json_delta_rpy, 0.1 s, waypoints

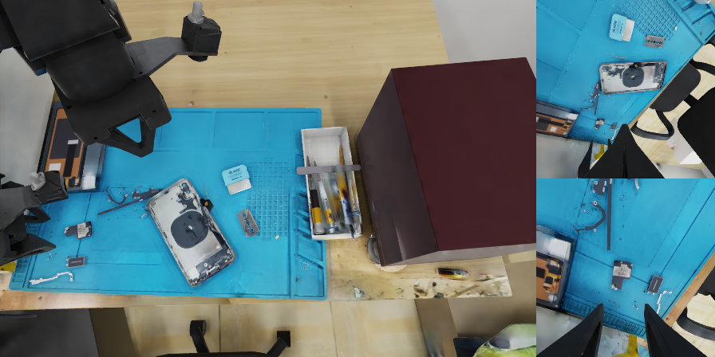R 458 47 55, 11 1 -99, 1 -100 -1, 39. L 645 43 170, -8 -20 -98, 20 -96 18, 0. Camera 721 -140 459, 10 33 -94, 92 -38 -4

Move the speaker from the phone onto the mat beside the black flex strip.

{"right": {"position": {"x": 5.1, "y": -8.6, "z": 8.0}, "rotation": {"roll": -0.1, "pitch": -0.3, "yaw": -0.4}, "grip": 0.40}, "left": {"position": {"x": 0.6, "y": -8.9, "z": 8.0}, "rotation": {"roll": -1.3, "pitch": -0.4, "yaw": -0.8}}}
